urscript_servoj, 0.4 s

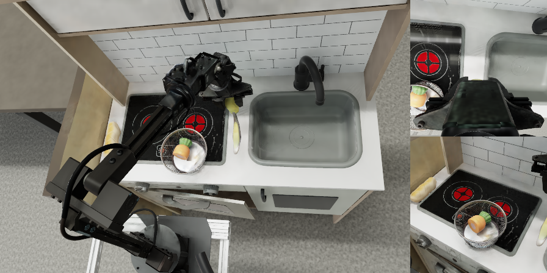R joints -26 5 13 1 64 -30, 299 -144 131, 10 -7 -99, 5 -100 7, 28. Camera -9 -250 737, 35 23 -91, 6 -97 -23
servoj([-0.4467, 0.0854, 0.2309, 0.0184, 1.1224, -0.5221])
rq_move(125)

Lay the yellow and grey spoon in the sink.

servoj([-0.5029, 0.3010, 0.1084, -0.1001, 1.1236, -0.8055])
rq_move(252)
